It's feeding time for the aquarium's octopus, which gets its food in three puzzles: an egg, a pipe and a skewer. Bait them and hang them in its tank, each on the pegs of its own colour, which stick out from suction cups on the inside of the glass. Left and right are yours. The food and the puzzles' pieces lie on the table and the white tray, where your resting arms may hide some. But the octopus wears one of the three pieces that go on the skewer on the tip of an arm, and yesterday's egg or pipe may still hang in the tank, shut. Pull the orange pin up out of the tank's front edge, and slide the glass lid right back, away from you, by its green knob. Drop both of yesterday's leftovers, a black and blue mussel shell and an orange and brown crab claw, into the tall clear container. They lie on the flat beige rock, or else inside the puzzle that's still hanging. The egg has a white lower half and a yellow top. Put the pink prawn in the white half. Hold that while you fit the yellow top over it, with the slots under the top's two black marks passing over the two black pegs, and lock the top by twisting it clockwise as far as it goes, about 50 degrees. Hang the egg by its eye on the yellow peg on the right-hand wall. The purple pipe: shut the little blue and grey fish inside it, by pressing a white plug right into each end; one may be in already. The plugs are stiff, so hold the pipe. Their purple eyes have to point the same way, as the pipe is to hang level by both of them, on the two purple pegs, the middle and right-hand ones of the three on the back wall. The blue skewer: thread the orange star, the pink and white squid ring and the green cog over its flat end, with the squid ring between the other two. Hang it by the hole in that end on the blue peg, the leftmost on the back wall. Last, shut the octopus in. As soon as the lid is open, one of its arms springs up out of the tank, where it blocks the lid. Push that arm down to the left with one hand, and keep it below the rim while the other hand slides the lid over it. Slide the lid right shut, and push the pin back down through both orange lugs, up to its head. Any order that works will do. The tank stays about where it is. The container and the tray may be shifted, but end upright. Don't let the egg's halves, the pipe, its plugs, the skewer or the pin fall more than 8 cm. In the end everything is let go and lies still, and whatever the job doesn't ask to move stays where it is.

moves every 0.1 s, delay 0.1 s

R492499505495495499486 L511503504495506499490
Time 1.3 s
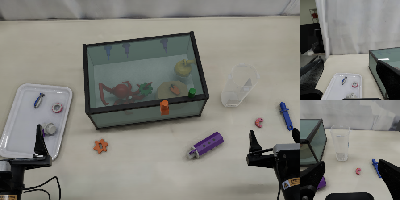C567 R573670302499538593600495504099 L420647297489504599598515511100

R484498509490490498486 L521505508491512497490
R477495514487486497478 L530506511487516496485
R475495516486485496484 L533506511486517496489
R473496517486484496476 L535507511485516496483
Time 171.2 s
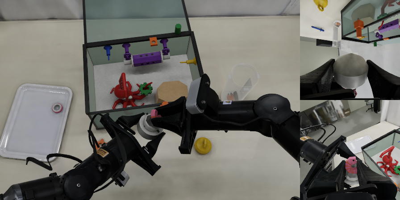C567 R498640301408538512524528593020 L496652301561545565430493571058

R497506497500500499490
R498504498
R499502499
hold
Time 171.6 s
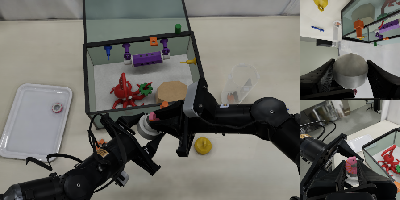C567 R497642300409539512524528593020 L496652301561545565430493571058

hold
R500501499500500500514
R500501499500500500512
R500500500500500500509
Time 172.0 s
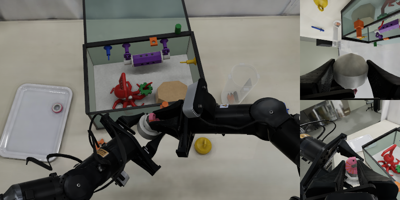C567 R497642300409539512524528593026 L496652301561545565430493571058

R500499500
hold
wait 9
R513493500500500499500
R526485499
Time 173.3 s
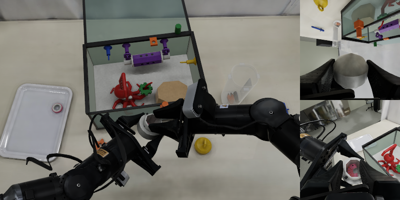C567 R497642300409539512524528593030 L496652301561545565430493571058

R530500498499500491513 L498507504504499505490
R526518497499499485513 L497514508507498511490
R516520497499499487506 L497512508506498510490
R516525499499499485513 L496512509508499512490
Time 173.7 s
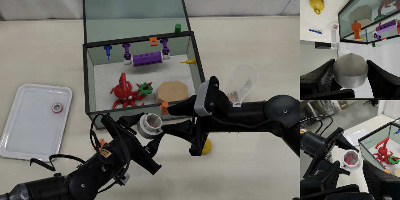C567 R505644300413547512527526593043 L496655302557547567429487569058

R517531500498499483513 L496514509509499513490
R515527501498500486506 L496511508507499510490
R516531502498500484513 L496512508508499511490
R518536503497500482512 L496513509509499514490
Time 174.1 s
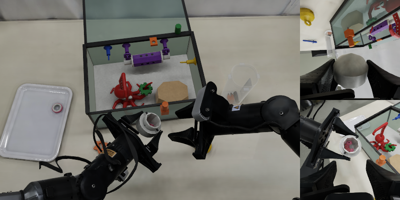C567 R510652300421561511529522593058 L495660304550549571431474567058

R515531503498500485506 L496511508508500512490
R516534502498499483507 L496511509508500513490
R518538502498499481507 L496512509509500514490
R515532501498499484500 L497509508508500511490
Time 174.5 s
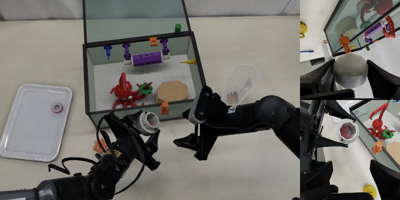C567 R514662300433573509531517593071 L494664307542551575435459564058

R518534502498499483500 L497510508508500512490
R519537502498498482500 L497511509509500514490
R516531501498499485500 L498508507508500512490
R518533501498498484500 L499503505505501507490
